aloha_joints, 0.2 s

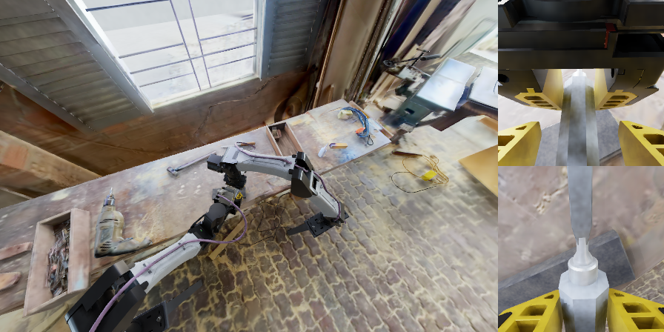R joints 46 137 124 -78 0 93, 324 -101 73, -1 -1 -100, -73 -68 1, 29. L joints -64 126 71 33 -16 -7, 294 -70 86, 64 -68 -36, -73 -69 1, 56. Camera 62 -41 724, 45 -22 -87, -44 -90 0
[-1.118, 2.199, 1.231, 0.579, -0.281, -0.121, 0.59, 0.796, 2.389, 2.170, -1.363, -0.002, 1.617, 0.31]

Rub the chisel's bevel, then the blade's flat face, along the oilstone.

[-1.112, 2.230, 1.271, 0.538, -0.275, -0.120, 0.58, 0.796, 2.389, 2.170, -1.363, -0.002, 1.617, 0.00]
